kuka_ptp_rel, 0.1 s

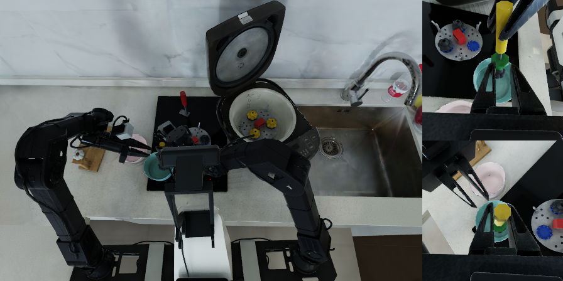R joints 63 114 -75 -16 -16 9, 308 117 393, 48 65 -59, 65 -72 -26, 17. L joints -3 104 -72 46 -59 85, 303 172 371, -12 -87 -49, -98 2 20, 17. Camera 20 -43 1116, 39 0 -92, -3 -100 -1

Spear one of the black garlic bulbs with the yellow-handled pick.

R: PTP_REL {A1 0.04, A2 -0.06, A3 0.15, A4 -0.10, A5 -0.04, A6 0.02}
R: GRIP(0.0)
L: GRIP(15.8)
